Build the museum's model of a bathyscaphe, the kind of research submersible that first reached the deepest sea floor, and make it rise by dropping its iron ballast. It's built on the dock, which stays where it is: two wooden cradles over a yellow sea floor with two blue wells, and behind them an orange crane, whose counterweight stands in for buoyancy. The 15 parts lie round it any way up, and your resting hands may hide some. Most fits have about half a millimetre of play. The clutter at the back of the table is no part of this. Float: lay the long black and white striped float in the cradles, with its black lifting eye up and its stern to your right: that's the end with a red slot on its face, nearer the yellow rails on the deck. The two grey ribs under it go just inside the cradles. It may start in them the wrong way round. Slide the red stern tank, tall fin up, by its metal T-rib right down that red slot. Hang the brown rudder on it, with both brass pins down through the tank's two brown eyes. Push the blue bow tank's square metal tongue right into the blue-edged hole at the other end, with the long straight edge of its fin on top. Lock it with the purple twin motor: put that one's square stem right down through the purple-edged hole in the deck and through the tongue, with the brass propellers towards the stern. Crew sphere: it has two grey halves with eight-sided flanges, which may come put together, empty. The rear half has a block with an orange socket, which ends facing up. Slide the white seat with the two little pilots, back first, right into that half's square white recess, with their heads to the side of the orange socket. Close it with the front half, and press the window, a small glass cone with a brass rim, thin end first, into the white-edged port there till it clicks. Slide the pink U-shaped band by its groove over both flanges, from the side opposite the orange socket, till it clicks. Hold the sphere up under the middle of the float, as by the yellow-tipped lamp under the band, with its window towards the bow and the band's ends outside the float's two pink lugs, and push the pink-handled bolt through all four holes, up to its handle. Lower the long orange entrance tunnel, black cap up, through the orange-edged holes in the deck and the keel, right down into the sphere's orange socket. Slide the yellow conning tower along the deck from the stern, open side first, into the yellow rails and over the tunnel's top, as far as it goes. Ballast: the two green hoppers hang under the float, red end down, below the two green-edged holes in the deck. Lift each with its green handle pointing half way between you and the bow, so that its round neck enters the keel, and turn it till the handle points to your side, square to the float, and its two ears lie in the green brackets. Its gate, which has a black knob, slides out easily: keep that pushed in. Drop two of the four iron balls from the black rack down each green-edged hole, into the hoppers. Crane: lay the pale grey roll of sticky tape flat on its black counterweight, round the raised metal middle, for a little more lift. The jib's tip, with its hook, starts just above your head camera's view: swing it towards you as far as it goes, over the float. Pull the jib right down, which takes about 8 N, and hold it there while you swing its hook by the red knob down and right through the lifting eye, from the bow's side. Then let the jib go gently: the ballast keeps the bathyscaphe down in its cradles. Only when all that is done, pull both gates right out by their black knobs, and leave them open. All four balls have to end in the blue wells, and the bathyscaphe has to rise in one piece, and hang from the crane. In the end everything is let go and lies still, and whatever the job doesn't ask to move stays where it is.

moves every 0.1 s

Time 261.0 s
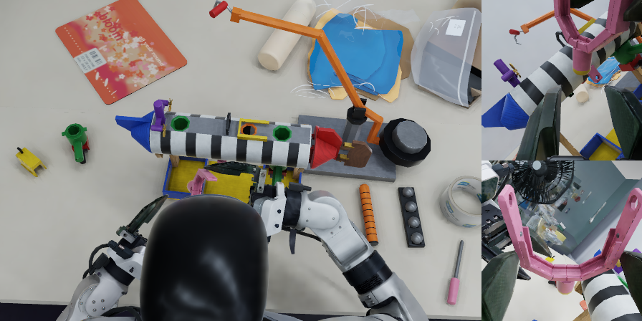C560 R489672330402486510517438577073e561692292 L481683333562475574568564465033e434693258

L505496497
L505496497
L505496497
L504496497
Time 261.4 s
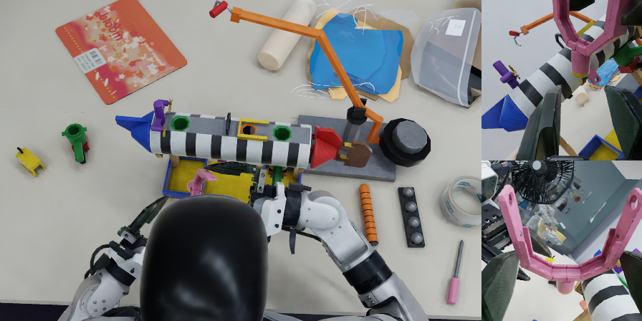C560 R489672330402486510517438577073e561692292 L482682332562474574569564465033e434693258

L503497498
L502498499
hold
hold
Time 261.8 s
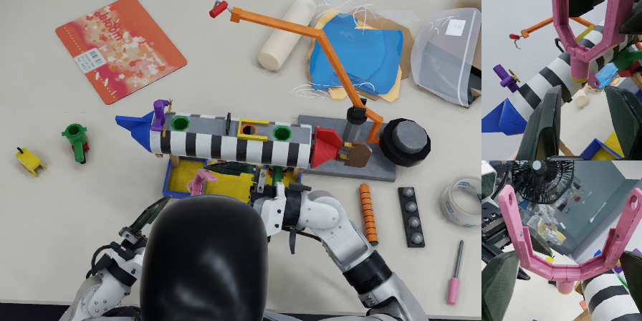C560 R489672330402486510517438577073e561692292 L482682332562473573569563465033e434693258

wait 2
L504498506
L508497511499499500500
L509497512
L508500510
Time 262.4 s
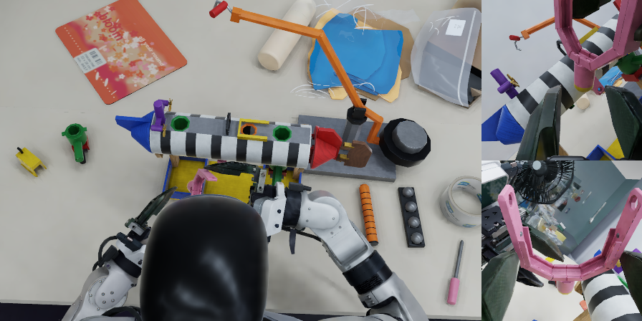C560 R489672330402486510517438577073e561692292 L485680335562473574570563465033e435696261

L507500509
L506500508
L504500504
L504500504
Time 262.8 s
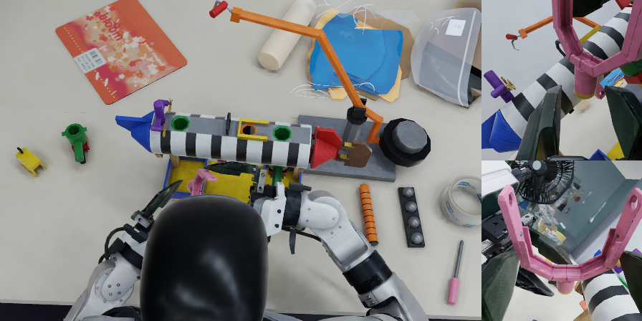C560 R489672330402486510517438577073e561692292 L486680337562473574570562465033e436697264

L505499504
L505498506
L505499505
L503500503
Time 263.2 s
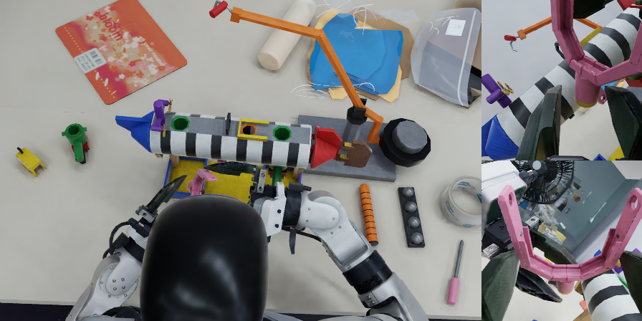C560 R489672330402486510517438577073e561692292 L488679339562473574570562465033e436698266

hold
hold
hold
L500500500500500501492
L500500500500500501492
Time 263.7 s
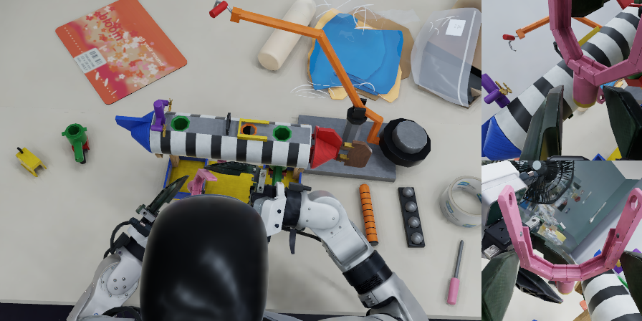C560 R489672330402486510517438577073e561692292 L488679339562474574569563464028e437699266

L500499500501500500484
L500499500501500500484
L500500501500500500487
L500500500500500500488
